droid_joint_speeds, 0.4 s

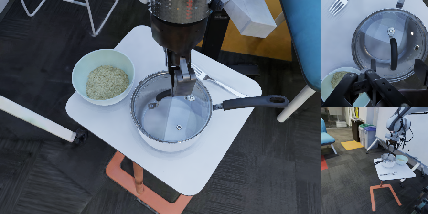R joints 8 48 -32 -96 32 135 43, 632 -224 194, -1 0 -100, 99 13 -1, 58. Camera 886 -256 571, -46 1 -89, 3 100 0

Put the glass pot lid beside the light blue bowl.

[0.00, 0.00, 0.00, 0.00, 0.00, 0.00, 0.00, 0.32]
